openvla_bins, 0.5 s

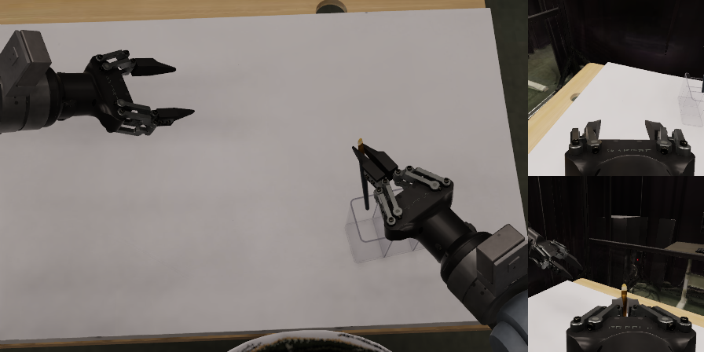R 112 -29 1008, -56 -64 53, 81 -54 22, 6. L -106 -106 1082, 77 -9 63, 39 85 -35, 63. Camera 1161, 0 -38 -93

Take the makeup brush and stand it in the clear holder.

132 133 125 129 133 128 0 124 126 127 128 125 132 158
